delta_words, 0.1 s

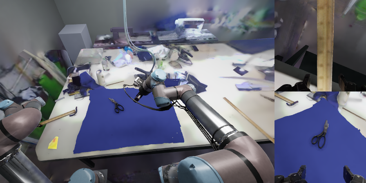R -13 688 570, -40 88 24, 51 0 86, 75. L -857 947 509, 16 98 8, -46 0 89, 60. Camera 969, -1 74 67, 100 2 0

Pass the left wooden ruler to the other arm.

R right 0 open 1 L down 4 tipaway 0 open 1
